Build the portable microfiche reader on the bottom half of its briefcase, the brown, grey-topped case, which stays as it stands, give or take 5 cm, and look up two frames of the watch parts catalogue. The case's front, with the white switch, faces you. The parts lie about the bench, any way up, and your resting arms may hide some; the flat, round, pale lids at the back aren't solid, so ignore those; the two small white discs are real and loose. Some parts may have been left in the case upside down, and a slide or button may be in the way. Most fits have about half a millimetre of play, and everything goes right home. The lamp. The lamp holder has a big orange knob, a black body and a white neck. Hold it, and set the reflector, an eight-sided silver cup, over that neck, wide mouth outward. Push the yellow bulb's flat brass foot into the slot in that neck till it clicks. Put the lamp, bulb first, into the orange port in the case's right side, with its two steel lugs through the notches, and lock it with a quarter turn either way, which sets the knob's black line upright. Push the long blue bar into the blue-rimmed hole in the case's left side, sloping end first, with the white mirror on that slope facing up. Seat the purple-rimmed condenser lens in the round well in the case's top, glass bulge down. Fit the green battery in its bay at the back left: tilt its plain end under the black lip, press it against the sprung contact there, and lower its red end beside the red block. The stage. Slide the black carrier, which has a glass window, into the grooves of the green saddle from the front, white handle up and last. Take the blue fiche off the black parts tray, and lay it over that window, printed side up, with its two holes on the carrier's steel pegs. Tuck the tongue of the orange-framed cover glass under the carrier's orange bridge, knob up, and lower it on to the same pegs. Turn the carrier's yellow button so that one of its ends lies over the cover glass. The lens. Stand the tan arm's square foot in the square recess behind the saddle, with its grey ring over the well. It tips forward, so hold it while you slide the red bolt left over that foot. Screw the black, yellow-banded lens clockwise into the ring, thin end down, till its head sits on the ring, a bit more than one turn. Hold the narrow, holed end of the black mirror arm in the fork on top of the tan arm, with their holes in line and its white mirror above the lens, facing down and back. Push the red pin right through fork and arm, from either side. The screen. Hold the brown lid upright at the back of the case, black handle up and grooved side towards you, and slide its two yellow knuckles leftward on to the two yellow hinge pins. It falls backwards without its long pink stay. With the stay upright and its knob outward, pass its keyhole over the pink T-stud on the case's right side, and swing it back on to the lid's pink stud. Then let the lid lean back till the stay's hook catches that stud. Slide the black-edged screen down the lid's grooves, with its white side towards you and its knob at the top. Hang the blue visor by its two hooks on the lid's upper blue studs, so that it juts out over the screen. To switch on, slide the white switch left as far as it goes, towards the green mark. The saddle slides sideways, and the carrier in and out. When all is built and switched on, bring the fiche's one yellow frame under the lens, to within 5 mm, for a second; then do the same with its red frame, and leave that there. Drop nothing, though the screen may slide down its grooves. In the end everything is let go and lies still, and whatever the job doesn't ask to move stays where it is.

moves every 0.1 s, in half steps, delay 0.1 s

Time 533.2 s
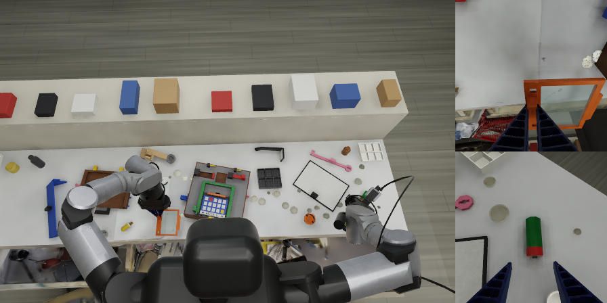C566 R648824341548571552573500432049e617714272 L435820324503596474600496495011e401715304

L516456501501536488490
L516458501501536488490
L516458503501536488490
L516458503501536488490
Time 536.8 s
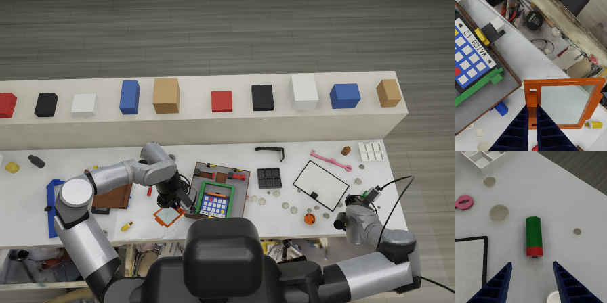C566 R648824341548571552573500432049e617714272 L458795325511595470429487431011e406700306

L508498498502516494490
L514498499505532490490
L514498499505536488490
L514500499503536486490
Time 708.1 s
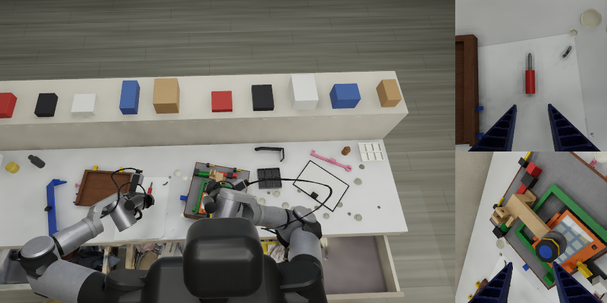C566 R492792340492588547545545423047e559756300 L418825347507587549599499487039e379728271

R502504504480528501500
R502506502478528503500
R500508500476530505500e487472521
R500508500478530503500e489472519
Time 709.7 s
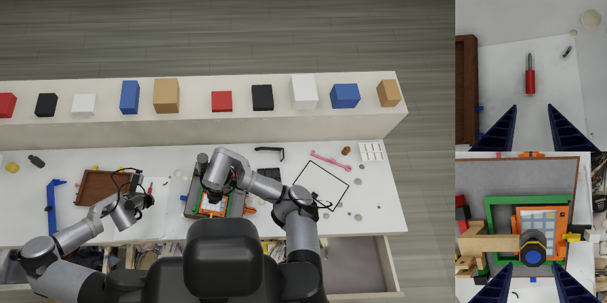C566 R493798339501600500483500401047e554740313 L418825347507587549599499487039e379728271

hold
hold
hold
hold
hold
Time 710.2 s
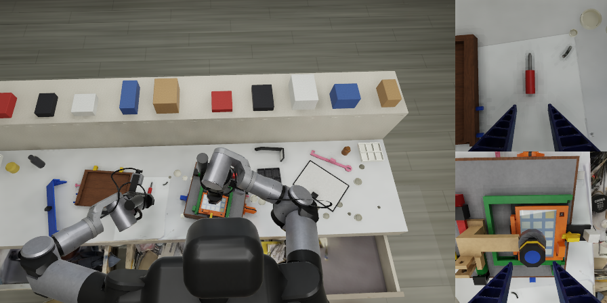C566 R492798339501600500483500401047e554740312 L418825347507587549599499487039e379728271

R502510500
R502518502
R502522502
R502512500e513476511
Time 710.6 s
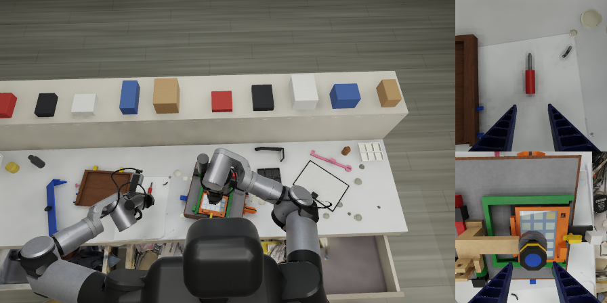C566 R492800339501600500483500401047e554740312 L418825347507587549599499487039e379728271

R500510498e517470515
R504510504
R502514500
R502514500500498502500
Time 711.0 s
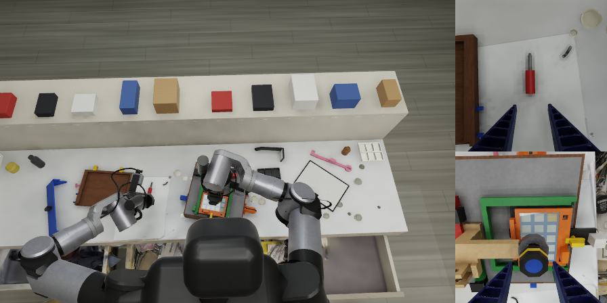C566 R493802339501600500483500401047e556737314 L418825347507587549599499487039e379728271

R500514500e510486507
R502508500500500500482e506482508
R502500504500500498482
R500500500500500500490
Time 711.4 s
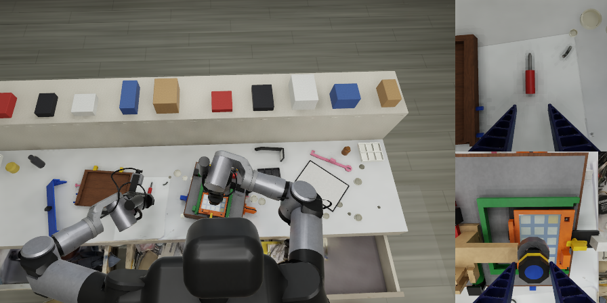C566 R493804339500600500483500401037e557735314 L418825347507587549599499487039e379728271

hold
hold
hold
R500500500500500500506
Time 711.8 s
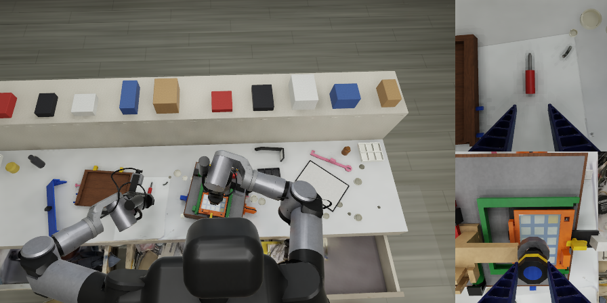C566 R493804339500600500483500401034e557736314 L418825347507587549599499487039e379728271

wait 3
R500500500500540500500
R500504500500582500500
R500504500500594500500
R502502502500594500500
R502498502500594500500
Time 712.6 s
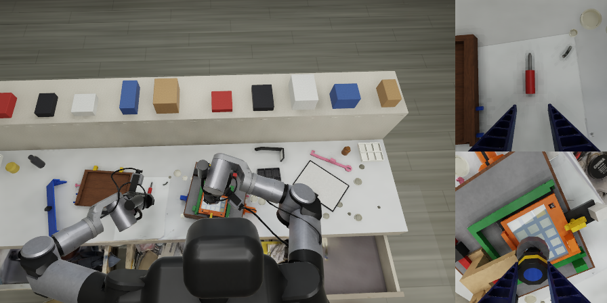C566 R492805339500600499432499427033e556738313 L418825347507587549599499487039e379728271

R502498504500592500500e490508497
R502498504500552500500e496498502
R502502504502510498500
R502502504
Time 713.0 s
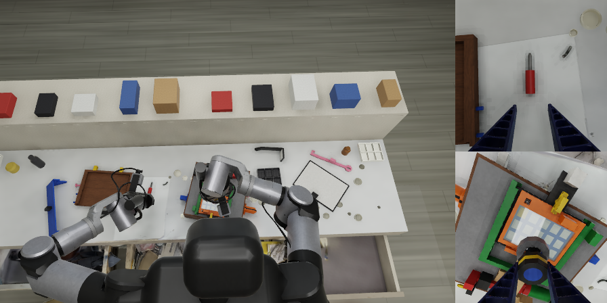C566 R492805339499600499405499468033e555740312 L418825347507587549599499487039e379728271

R502502504
R500500500
hold
hold
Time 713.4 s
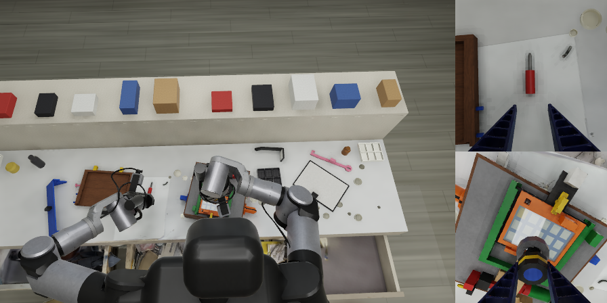C566 R492805339499600499405499468033e555740312 L418825347507587549599499487039e379728271

hold
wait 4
R500500500498500500514
R500500500498500500511
R500500500500500502506
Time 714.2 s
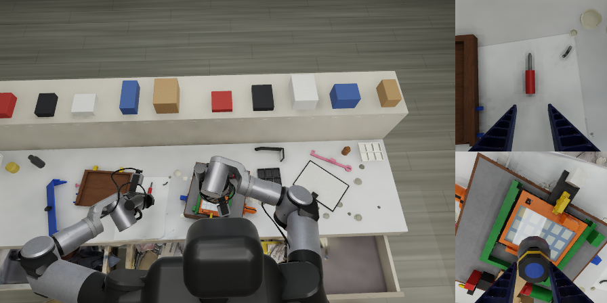C566 R492805339500600500405500468038e555740312 L418825347507587549599499487039e379728271

hold
hold
hold
R498500500500454500500
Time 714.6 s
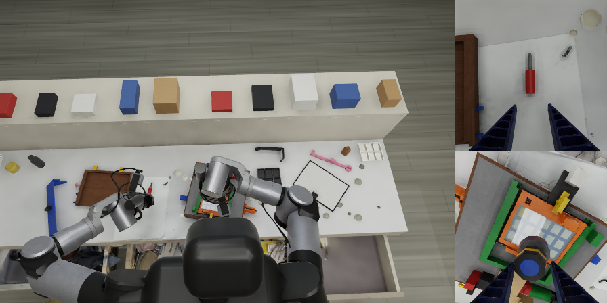C566 R492805339499600500405499468044e555740312 L418825347507587549599499487039e379728271

R498500500500410500500
R504500502500400500500
R504500502500398500500
R504500502502398500500
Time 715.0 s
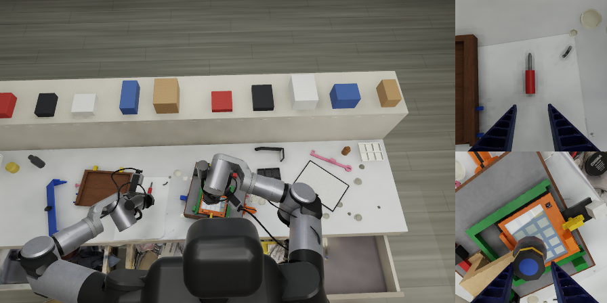C566 R492805338499600499443498418044e557737314 L418825347507587549599499487039e379728271

R502500502502400500500
R502500502502400498500
R502500504500400500500
R502500502500400500500
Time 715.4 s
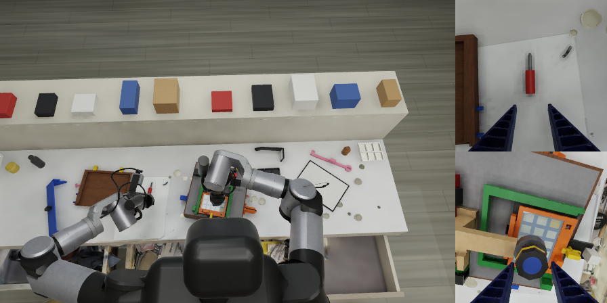C566 R492805338500600499518499402044e556732316 L418825347507587549599499487039e379728271

R502502502502400500500
R500502500500398500500
R502500502500400500500
R500500502502400500500
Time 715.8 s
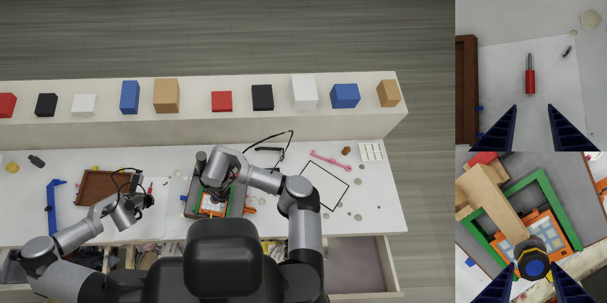C566 R493805339500600499582500443044e554729317 L418825347507587549599499487039e379728271

R500500502502400500500
R500500500500400500500
R500500500500398498500
R500500500500398498500
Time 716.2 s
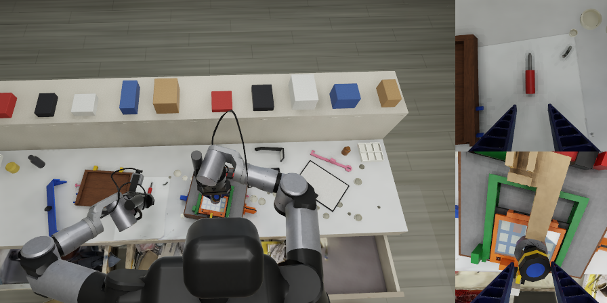C566 R493805339500600500598500518044e550726318 L418825347507587549599499487039e379728271

R500500500500398500500
R502502500502400500500
R500502498502398500500
R500500500500398500500
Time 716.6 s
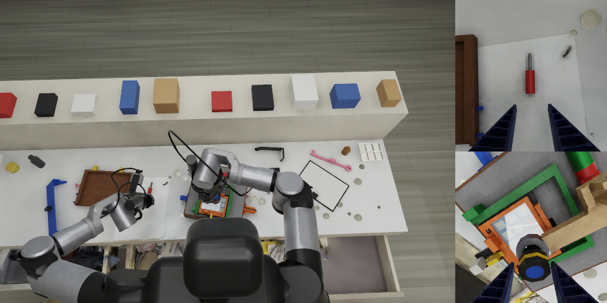C566 R492805339499600500557500582044e548724318 L418825347507587549599499487039e379728271

R502500502500400500500
R502500500502398500500
R502500500502398500500
R502500500500442500485e508506498
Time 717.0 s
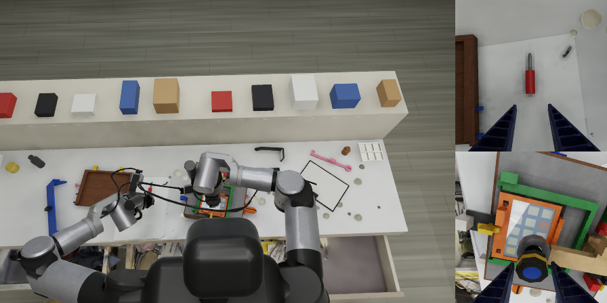C566 R492805339499600500483500598044e549723319 L418825347507587549599499487039e379728271

R502500500500488500485e504510498
R500500498500500500492
hold
hold
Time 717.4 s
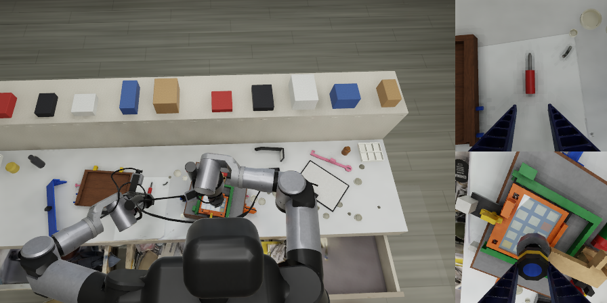C566 R492805339499600500468500595033e550723319 L418825347507587549599499487039e379728271

hold
R498500500500500500506
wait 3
R500500500500544500500
R500502500500588500500
R500504500500600500500
R502506500500600500500
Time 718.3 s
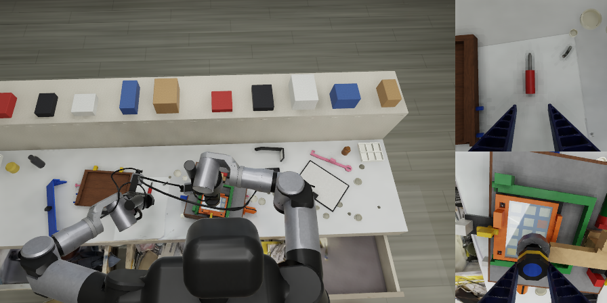C566 R492805339500600500510500599033e548724318 L418825347507587549599499487039e379728271

R502506502500598500500
R502504502498598500500
R502502502498600500500
R502502502500600500500
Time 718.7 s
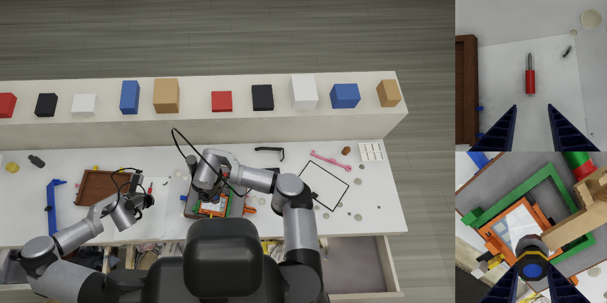C566 R492805339500600500576500565033e548727318 L418825347507587549599499487039e379728271

R504502502500600498500
R504500502500598500500
R504500502500600500500
R504502502500598500500
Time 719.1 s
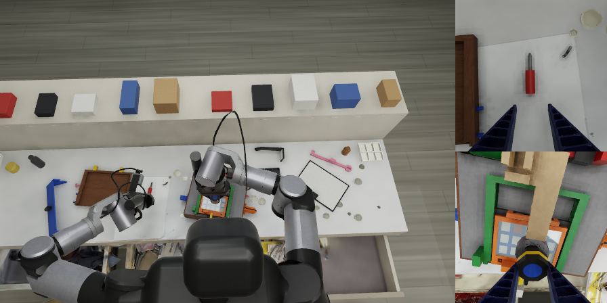C566 R492805339500600500600500493033e550730317 L418825347507587549599499487039e379728271

R502504502500598500500
R502506500500600500500
R502504500500598500500
R502502500500598500500
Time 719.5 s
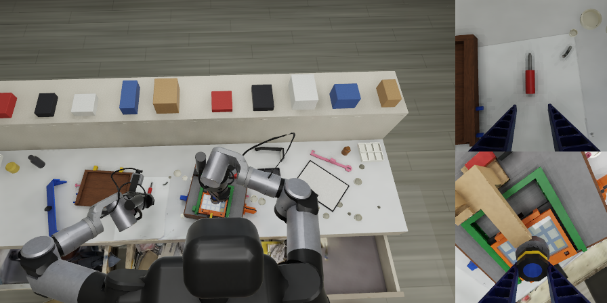C566 R492806339500600500567500426033e553733315 L418825347507587549599499487039e379728271

R502502498498598500500
R502502498498598500500
R502500500500598500500
R502500498500598500500
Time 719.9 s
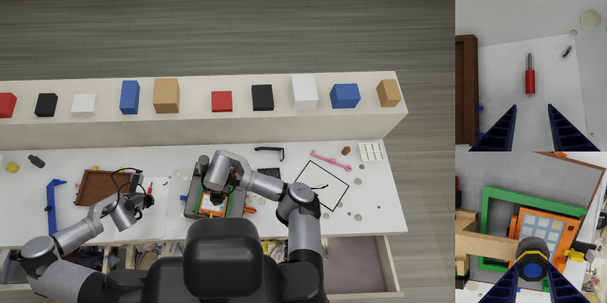C566 R492806339500600499507499400033e555737314 L418825347507587549599499487039e379728271

R502504498500598500500
R502508498500600500500e500510494
R502508498500598500500e498506498
R502506498498596498500
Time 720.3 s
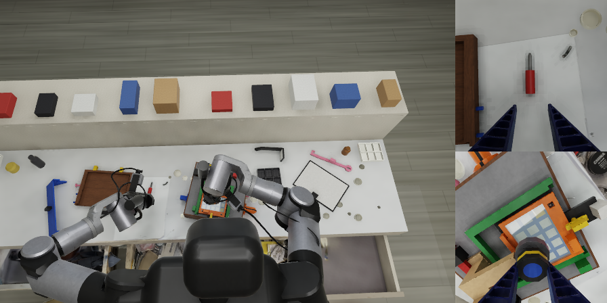C566 R492807339499600500428499430033e556741312 L418825347507587549599499487039e379728271

R502506498498554498500
R504504498500512500500
R504502500
R502500498
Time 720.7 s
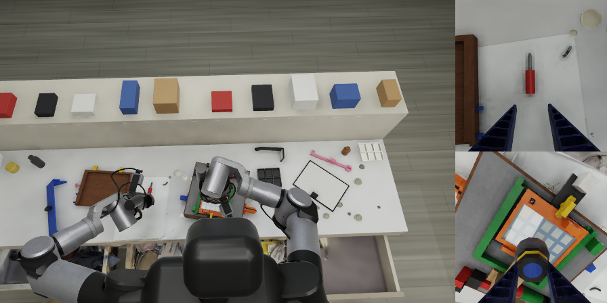C566 R492807339499600500410499457033e554743311 L418825347507587549599499487039e379728271

R500500500
hold
hold
hold
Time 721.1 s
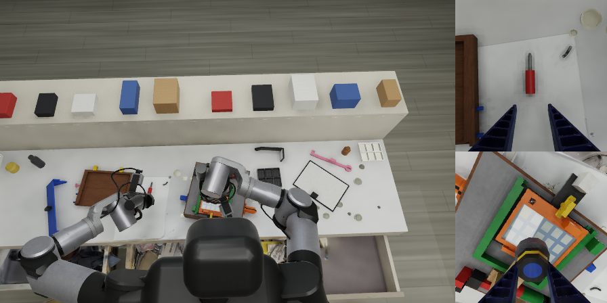C566 R492807339499600500410499457033e554743311 L418825347507587549599499487039e379728271

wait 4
R500500500500500500514
R500500500500500500511
R500500500500500500506
hold
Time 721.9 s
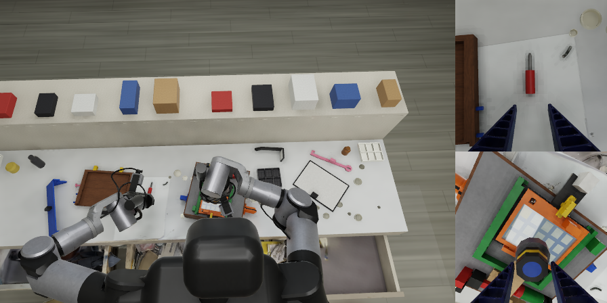C566 R492807339499600500410499457043e554742311 L418825347507587549599499487039e379728271

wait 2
R500500500500454500500
R500500500502410500500
R504498504502400500500
R502498502500398500500
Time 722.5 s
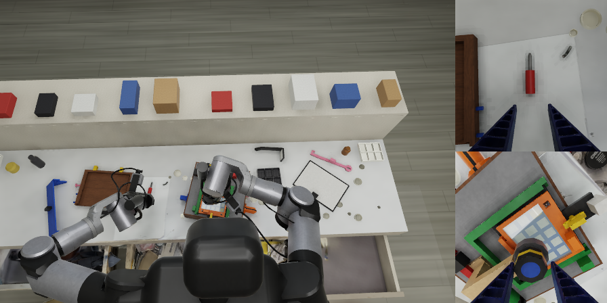C566 R492807338499600499437499423043e556740312 L418825347507587549599499487039e379728271

R502500504502400500500
R502500504502400500500
R502500502502400498500
R502500504502400498500
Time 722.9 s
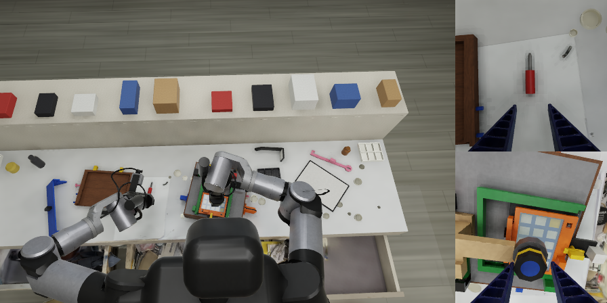C566 R492807338499600500511500401043e556735314 L418825347507587549599499487039e379728271

R502500504500400500500
R500500504500400500500
R500500502502400500500
R500500500502400500500
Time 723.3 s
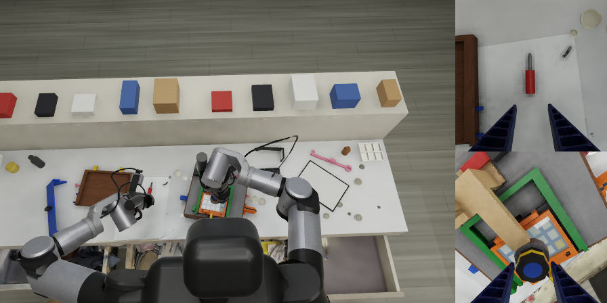C566 R492807339500600500578500437043e553731316 L418825347507587549599499487039e379728271

R500500502502400498500
R498498502500400498500
R500498502500398500500
R502500502502398500500
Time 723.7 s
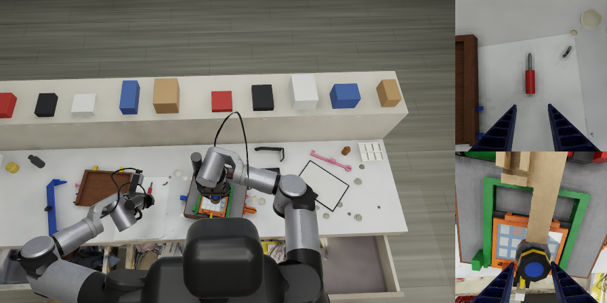C566 R492807339500600500599500510043e550728317 L418825347507587549599499487039e379728271

R500500500502400500500
R498500498500398500500
R498500500500398498500
R498500500502400498500
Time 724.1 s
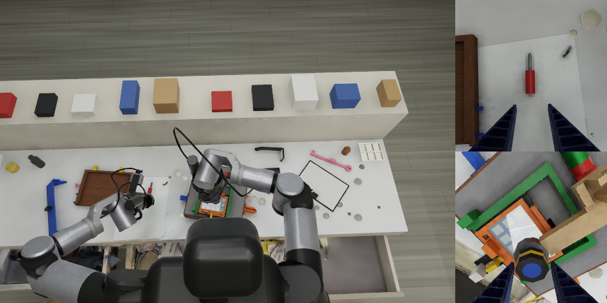C566 R492807340499600500563500577043e548726318 L418825347507587549599499487039e379728271

R498498500502398500500
R500500500500398500500
R502500502502398500500e512504499
R500500500502398500500e514506499
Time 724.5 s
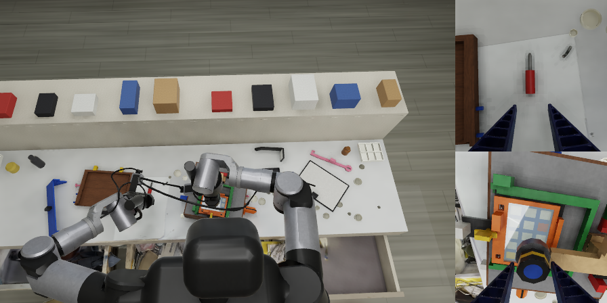C566 R492807339499600500490499599043e548724318 L418825347507587549599499487039e379728271

R500500498500444500486
R500498500500490500486
R500500502500500500492
hold
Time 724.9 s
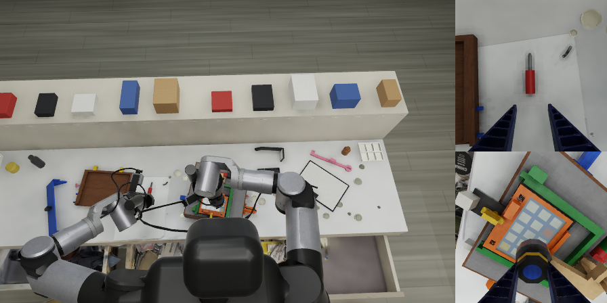C566 R492807339499600500457499590033e550725318 L418825347507587549599499487039e379728271

hold
hold
R500498502500500500506
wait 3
R500500500500544500500
R500504500500588500500
R500508500500600500500
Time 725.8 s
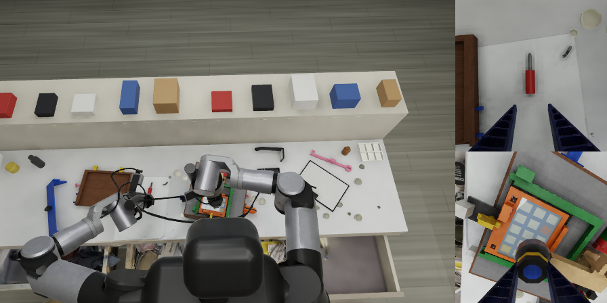C566 R492807339499600501479499598033e549725318 L418825347507587549599499487039e379728271

R502508500500600500500
R502506500500598500500
R502504498498598502500
R502502498498598502500
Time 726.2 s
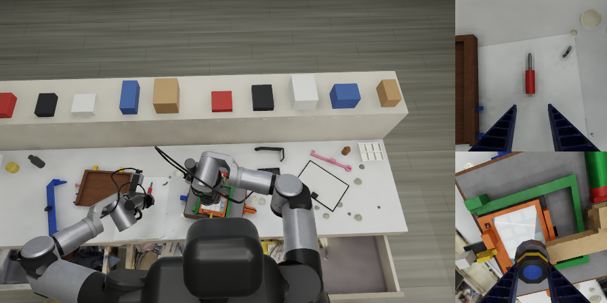C566 R492807340499600501553499585033e547728317 L418825347507587549599499487039e379728271

R500502498498600500500
R500502498498580500500
R500502498498558500500
R500504498500552500500
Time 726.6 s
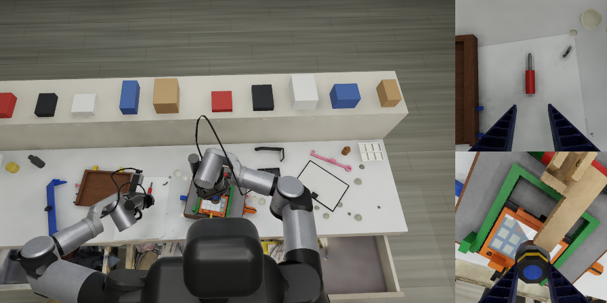C566 R492808340500600501594500535033e548731316 L418825347507587549599499487039e379728271

R500508498500552500500
R500506498500552502500
R500504496498554502500
R498502496498554502500
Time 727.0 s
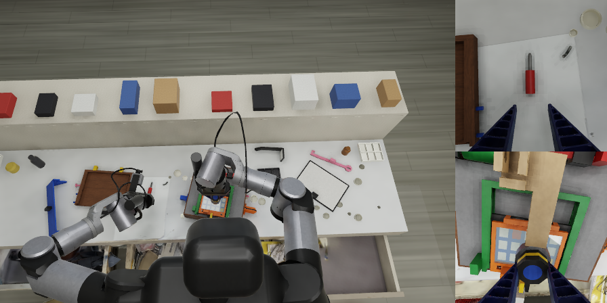C566 R492808340500600501600500495033e550732316 L418825347507587549599499487039e379728271

R500500496498554500500
R500500496500552500500
R498500496500552502500e514498501
R500500500500500500500
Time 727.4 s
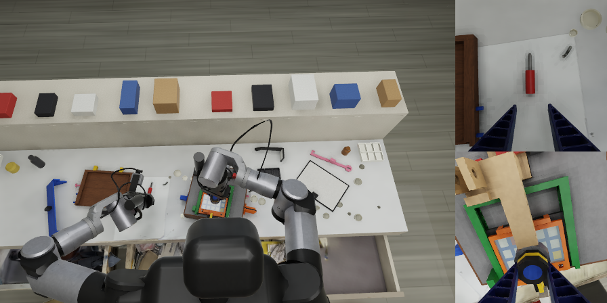C566 R492808340500600501589500455033e551734315 L418825347507587549599499487039e379728271

R500500500500500500500
R496500500500516500500
R500500498500506502500
R500500498500500500514
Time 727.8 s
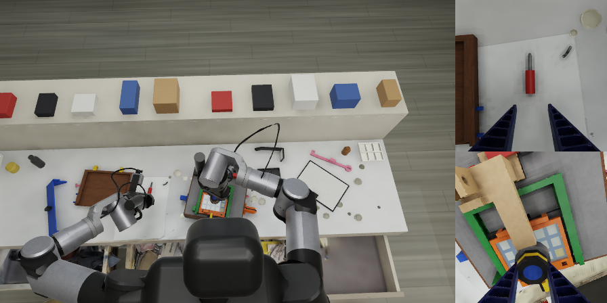C566 R492808340500600501587501451033e552733316 L418825347507587549599499487039e379728271

R500500498500500500505
R500500498500484500500
R500500498500468500500
R498500500500480500490
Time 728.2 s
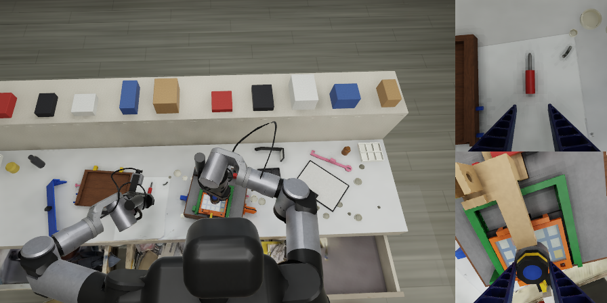C566 R492808340500600501591501458039e552733316 L418825347507587549599499487039e379728271

R498500500500496500491
R498502498498500500495
R500502498
hold
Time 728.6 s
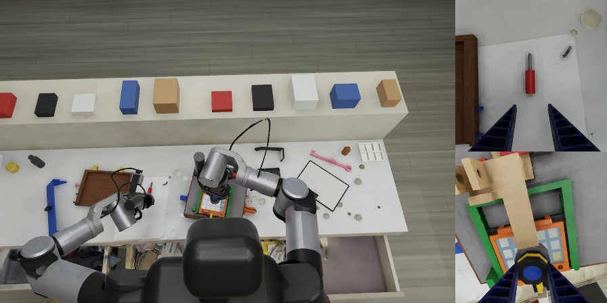C566 R492808340500600501593501463033e551732316 L418825347507587549599499487039e379728271

hold
R498500498500500500507
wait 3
R500500498500524500500
R500500498500546500500
R500500500500500500500
